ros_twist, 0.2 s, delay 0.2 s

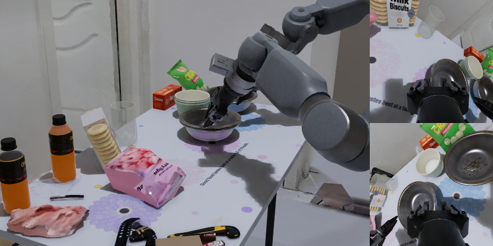R 533 -172 90, 54 24 -81, -37 -79 -49, 31. L 553 11 82, 58 -31 -75, 21 -83 51, 31. Camera 58 1172 575, 40 -84 -37, -90 -43 0

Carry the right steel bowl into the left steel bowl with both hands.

right_twist: {linear: {x: 0.016, y: -0.283, z: -0.015}, angular: {x: 0.00, y: 0.05, z: -0.02}}
right_gripper: {position: 0.032}
left_twist: {linear: {x: -0.016, y: -0.264, z: -0.013}, angular: {x: -0.31, y: 0.26, z: -0.09}}
left_gripper: {position: 0.032}
